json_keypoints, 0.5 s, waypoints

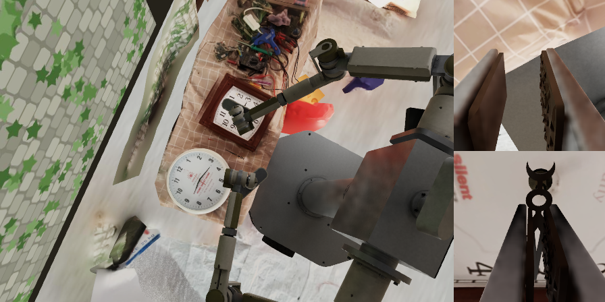R 523 -180 49, 0 -30 -95, 100 1 0, 5. L 336 125 154, -6 3 -100, -35 -94 0, 17. Camera 410 182 1496, 6 -11 -99, -88 -48 0
{"right": {"points": [522.5, -143.2, 163.7, 510.6, -179.7, 49.3, 535.3, -179.5, 49.4]}, "left": {"points": [342.9, 121.3, 273.5, 329.0, 107.4, 153.7, 342.0, 141.8, 153.9]}}

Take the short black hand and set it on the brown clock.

{"right": {"points": [523.2, -143.8, 160.2, 513.7, -179.8, 45.6, 534.4, -179.5, 45.7]}, "left": {"points": [342.9, 121.4, 273.5, 329.2, 108.0, 153.7, 341.8, 141.3, 153.8]}}
